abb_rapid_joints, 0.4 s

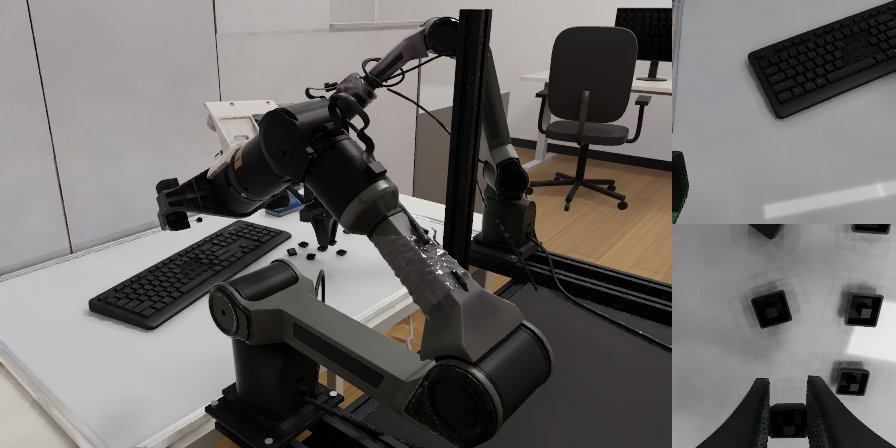R joints 42 109 -64 -2 49 29, 252 -82 58, -1 0 -100, 24 -97 0, 16. L joints -2 -3 -29 -4 67 8, 103 291 253, 83 -10 -55, -15 -99 -5, 100. Camera -427 667 480, 61 -70 -36, -75 -66 0
T_ROB_R: MoveAbsJ [42.3,109.1,-64.3,-1.7,48.7,29.3], vmax, fine, tool0;
T_ROB_R: g_MoveTo 15.8;
T_ROB_L: MoveAbsJ [-2.3,-2.7,-28.8,-4.1,66.6,7.6], vmax, fine, tool0;
T_ROB_L: g_MoveTo 100.4;

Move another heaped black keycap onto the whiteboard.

T_ROB_R: MoveAbsJ [44.0,112.3,-62.7,-2.4,44.3,27.2], vmax, fine, tool0;
T_ROB_R: g_MoveTo 10.1;
